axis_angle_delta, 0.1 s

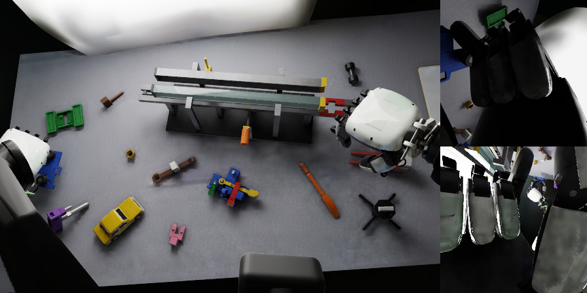R 343 -138 168, -45 54 -71, -73 -69 -5, 30, tips 48 101 69, 50 46 74, 23 76 8, 36 74 -7, 49 74 -22. L 308 567 54, 1 7 -100, 99 -13 0, 20, tips 27 -102 63, 26 -55 65, 13 -81 3, 28 -79 -10, 44 -78 -23. Camera 142 22 852, 28 12 -95, 7 -99 -11

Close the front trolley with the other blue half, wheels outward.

right rotation: 0.33 0.80 -0.50 0.1; gripper: 3.5; thumb: 0.0 0.0 0.0; index: 0.0 0.1 0.0
left position: 0.4 -3.2 1.0; rotation: -0.02 -0.05 -1.00 7.0; gripper: 0.0; thumb: 0.0 0.0 0.0; index: 0.0 0.1 0.0
